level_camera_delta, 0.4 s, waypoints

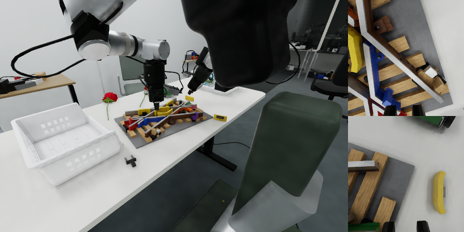R 108 362 980, -41 87 29, 55 -3 84, 24. L -84 315 671, 0 100 0, 22 0 -98, 17. Camera 447, 0 48 88, 100 0 0

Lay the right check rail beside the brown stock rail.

R503510558468510457501 L488485468500500500499
